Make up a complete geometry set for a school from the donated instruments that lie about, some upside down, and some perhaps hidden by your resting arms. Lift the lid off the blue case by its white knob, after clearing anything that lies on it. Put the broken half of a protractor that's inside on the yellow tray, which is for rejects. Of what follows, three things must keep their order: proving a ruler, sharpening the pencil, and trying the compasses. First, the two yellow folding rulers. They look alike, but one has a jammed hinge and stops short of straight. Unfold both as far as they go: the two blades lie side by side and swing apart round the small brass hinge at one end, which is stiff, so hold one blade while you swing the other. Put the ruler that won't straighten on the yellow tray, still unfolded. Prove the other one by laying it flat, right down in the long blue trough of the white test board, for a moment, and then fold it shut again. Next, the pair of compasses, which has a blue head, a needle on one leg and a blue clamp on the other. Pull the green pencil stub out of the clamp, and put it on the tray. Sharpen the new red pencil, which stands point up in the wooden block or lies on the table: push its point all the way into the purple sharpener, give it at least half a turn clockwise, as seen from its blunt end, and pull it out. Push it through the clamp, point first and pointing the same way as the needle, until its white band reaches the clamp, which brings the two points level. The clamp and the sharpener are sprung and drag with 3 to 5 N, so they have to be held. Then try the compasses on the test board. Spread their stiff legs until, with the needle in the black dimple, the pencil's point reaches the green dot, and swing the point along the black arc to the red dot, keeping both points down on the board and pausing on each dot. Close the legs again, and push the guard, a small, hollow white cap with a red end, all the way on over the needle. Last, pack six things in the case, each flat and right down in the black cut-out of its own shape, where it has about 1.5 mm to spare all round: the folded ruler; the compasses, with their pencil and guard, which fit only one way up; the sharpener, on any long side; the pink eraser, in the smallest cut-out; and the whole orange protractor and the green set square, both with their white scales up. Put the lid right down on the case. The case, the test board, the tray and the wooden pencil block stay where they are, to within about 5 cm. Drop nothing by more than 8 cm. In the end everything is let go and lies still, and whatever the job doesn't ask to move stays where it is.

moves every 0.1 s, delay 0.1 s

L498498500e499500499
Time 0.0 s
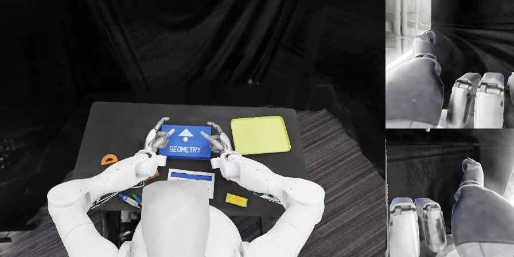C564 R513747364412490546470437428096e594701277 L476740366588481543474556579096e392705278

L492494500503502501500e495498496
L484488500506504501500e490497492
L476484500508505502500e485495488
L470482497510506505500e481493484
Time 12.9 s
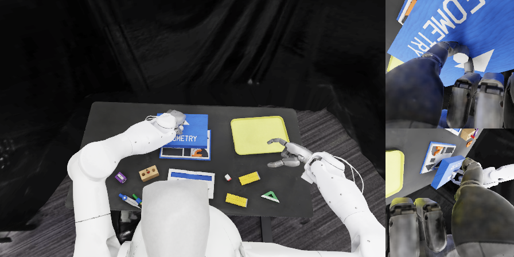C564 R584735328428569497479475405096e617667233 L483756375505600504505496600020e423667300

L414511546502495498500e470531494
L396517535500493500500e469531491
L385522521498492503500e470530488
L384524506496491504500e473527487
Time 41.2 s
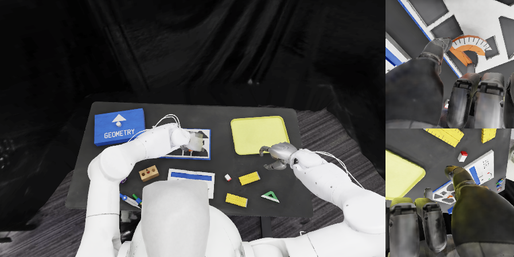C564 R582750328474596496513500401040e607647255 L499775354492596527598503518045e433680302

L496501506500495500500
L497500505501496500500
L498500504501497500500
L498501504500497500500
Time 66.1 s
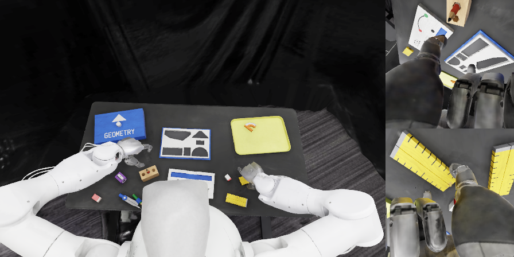C564 R567781315517598506530500404055e610668262 L444749332520598494530500596059e377658265

R501504499
R501503500
R500503500
R500503500
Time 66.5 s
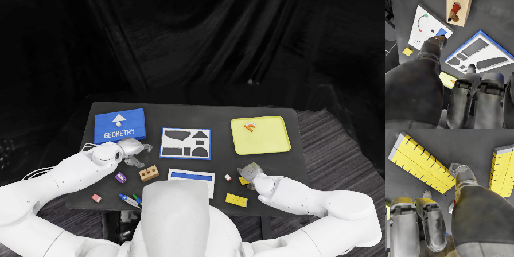C564 R567783315517598505530500404055e610670262 L444749332520598494530500596059e377658265

R500503500
R500503500
R500503500500500500488
R500503500500500500488
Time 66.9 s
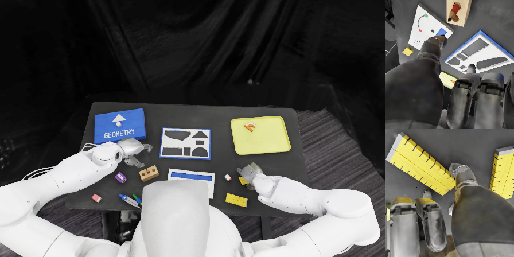C564 R567784315517598506530500405051e610670263 L444749332520598494530500596059e377658265

R499503500e501505498
R499503500e501505498
R500502499
R500501499499500500487
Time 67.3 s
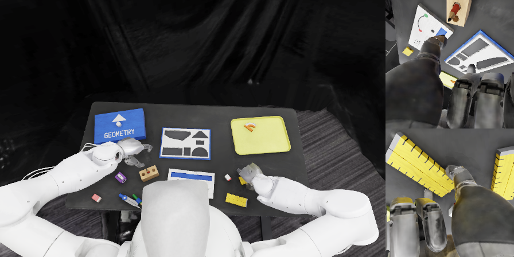C564 R566785315517598506530501405042e610672263 L444749332520598494530500596059e377658265

R500501499499500500487
R501501500500500500493
R501501499500500500493
R500500499500500500493
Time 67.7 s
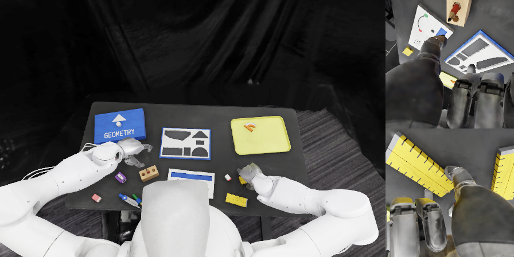C564 R566785315516599506530501405038e610672263 L444749332520598494530500596059e377658265

hold
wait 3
R501497500 L505498498497501497467
R501494500 L511496496494501494467
R499491501 L512496496493501493489
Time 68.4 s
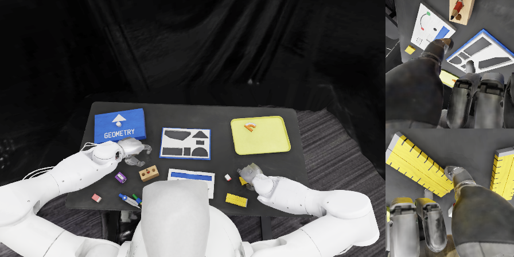C564 R567784314516599505530500405038e610671262 L445749332523597491530501595033e377658266

R499493501 L509498497495501495500
R498491501499500501490 L507498497496501496500
R496487501498500502490 L508498497496501496500
R496486501498500503490 L508498497496501496500
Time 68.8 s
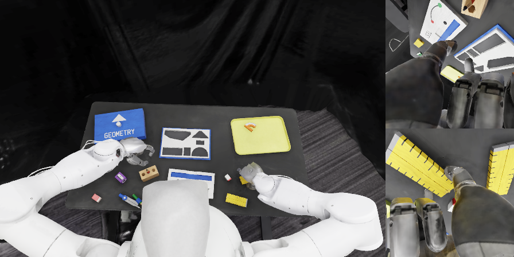C564 R566781314516599504530499405038e611670259 L449747331531594484532506595026e378659268

R496486501498500503490 L508498497495501495500
R496486501498501503490 L508498497495501495500
R497488501 L506498497497501497500
R494490502497500504490 L507497497496501496500
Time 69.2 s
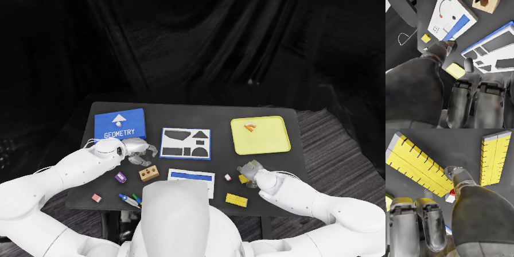C564 R564775314512599500529496404038e613668255 L453747330537590478533510594026e379660270

R491490501495500507490 L510497496494501494500
R490489502495500507490 L511497495494501494500
R491489502495500507490 L511497496494501494500
R491489501495501507490 L511497496494501493500
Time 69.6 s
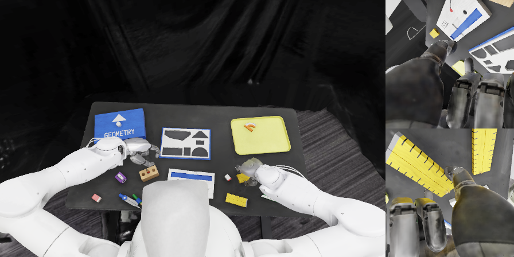C564 R561771314503600492530491405038e613668254 L457745328544585470536514592026e380661271

R490489501494501507490 L511497495494502493500
R490490502494500507490 L511497496494502494500
R491490502495500506490 L511497496494501494500
R491489501495500506490 L511497496494501494500
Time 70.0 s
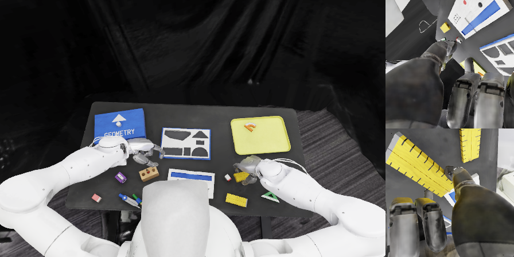C564 R557767314493598482530485406038e613667254 L462744327552576462539518590026e382663274

R490489501495500507490 L511497496494501494500
R490489502495501507490 L511496495494501494500e500511503
R491490502495501507490 L510496495494501494500e499513502
R491490501495500507490 L510497496494501494500
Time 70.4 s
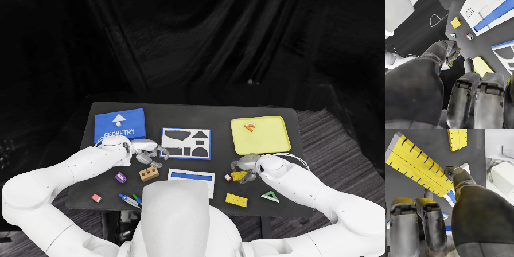C564 R553762314483595474531480407038e612666256 L467742325558567455542522588026e383666276

R490490501494500507490 L511497496494502493500
R490489501494500507490 L511497496494502493500
R491490501495500506490 L511497496494501494500
R491490501495501506490 L511497496494501494500e500515501
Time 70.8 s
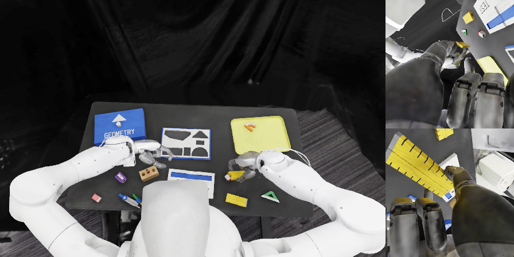C564 R548758314474590465534474409038e612665258 L471741323564557448547525585026e384670279

R490490501494501507490 L511497496494501494500e499518500
R490490501494500507490 L510498496494501494500
R490490501495500507490 L510497495494501494500
R490490501495500507490 L510497495494501494500
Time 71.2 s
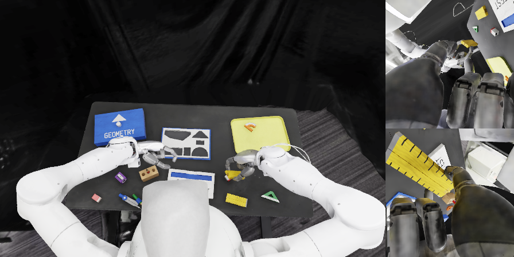C564 R544753314465583457536469412038e610664260 L476739322568546443550528582026e385675280

R491490500494500506490 L511496496495501493500e502517501
R491489500494501506490 L512496496494501493500e501519500
R490490501495501507490 L510498496494501494500
R490490501495500507490 L511497496494502494500
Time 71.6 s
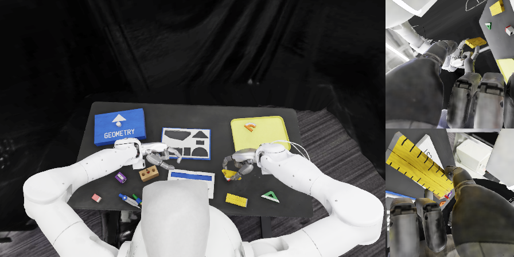C564 R540749313457575450538465415038e609664263 L481738320571533438554529579026e386681281

R491490501494500507490 L511497496494502494500
R491490501494500507490 L511497495494501494500e502520498
R490490501495500507490e500506503 L511497495494501494500e500523496
R490490501495501507490e500508502 L509498496494501494500
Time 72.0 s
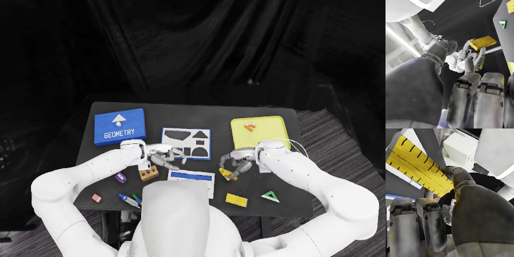C564 R536745313449565443542461418038e608665266 L486736319572521434559530575026e389687282

R491490500494501507490 L511496496494501493500
R490490501494500506490 L511497496494501493500
R490490501495500506490 L511497496494501494500e504521497
R491490500495500507490 L511497496494501494500e503524494
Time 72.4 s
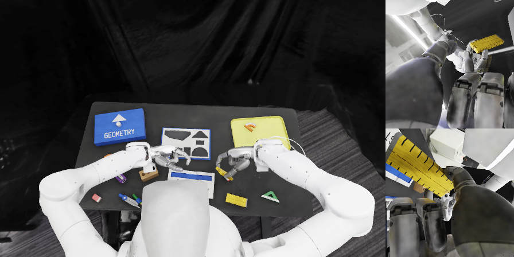C564 R532740313443554438545458422038e607667267 L491735317573508432563531571026e391692283

R491490500494501507490e500509502 L510498495494501494500
R490490501494501507490e501511501 L511496495494502493500
R491491501495501507490 L511497496494502494500
R490490501495500507490 L511497496494501494500e506522494
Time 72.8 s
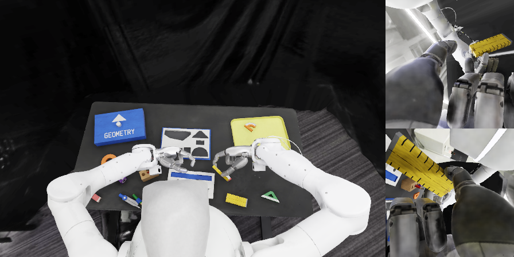C564 R528736313438542434549455425038e606669269 L495733316572494430568530567026e394700282

R490490501494500506490 L511496496494501493500e506526491
R490490500494500506490 L510498495494501494500
R491490500495500507490e501512500 L511497495494501494500
R491490501495501507490e501515498 L506498498496501496500
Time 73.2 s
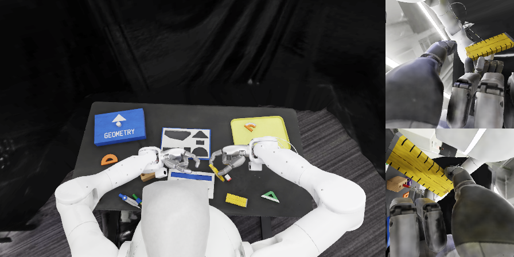C564 R524731313434529430554454430038e605671271 L500732314569481431571529564026e397708281

R491491501494501507490 Le501514491
R491490501494501507490 Le499516488
R491490500495500506490 L500502499
R494494500497500504490e501511498
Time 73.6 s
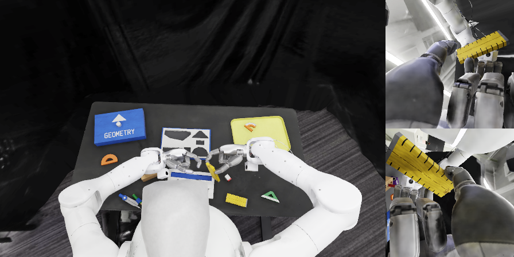C564 R520727313431516429558453434038e605675271 L501732314569478431573529563026e398712278

R495495501497501504490e502513496
R495495501496501504490 Le500514489
R493493501496500504490 Le500517487
R493493500497500504490
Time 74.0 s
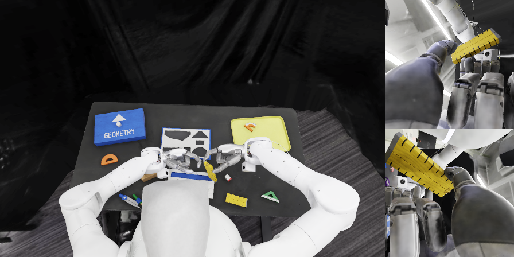C564 R517725313430507429561452436038e605679271 L501731314568478430573529563026e399715277

R495494500497500504490e501511497
R495495501497500504490e501513496
R497497501498501502490 Le501514488
R497497500498501502490 Le502515487
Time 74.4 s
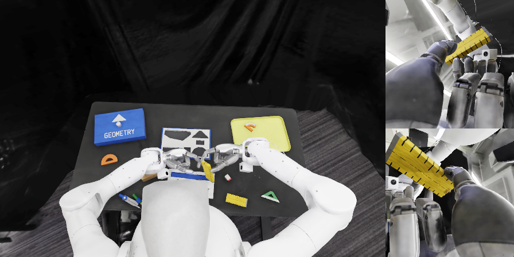C564 R515722313430500428563453439038e604682271 L501731314568478430573529563026e399716276

R496496500498500503490
R496496501499500503490
R497497501499501502490e501510496
R497497501498501502490e501512495 Le502512489
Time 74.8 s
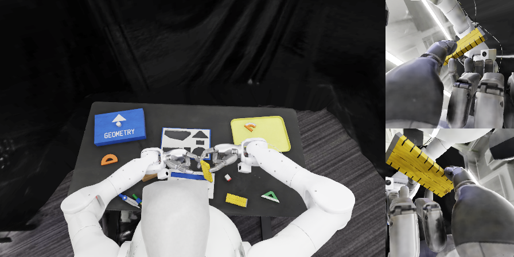C564 R514721313430495429565453440038e604683272 L501732314568478430573529562026e399719274

R498497500 Le503513489
R497497501499500502490
R497498501
R498497500499500501490
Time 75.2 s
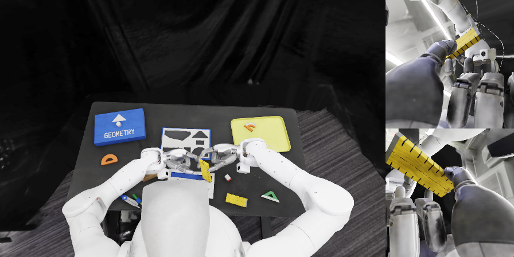C564 R513720313430492429566453441038e604686271 L501732314568478430573529562026e400721272

R498497501498500502490e500508497
R497497501e500510497 Le503510491
R497498500499501501490 Le503510491
R498497500499501502490
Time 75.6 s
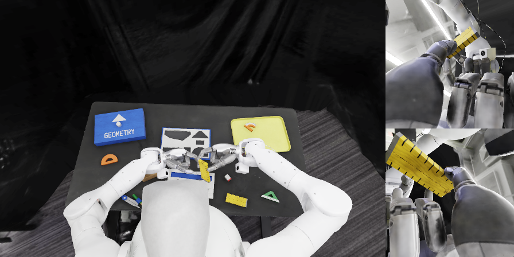C564 R512719312430489429567453442038e604688270 L501732314568478430573529562026e401723270

R498498501499500502490
R498497501499500502490
R498498501
hold
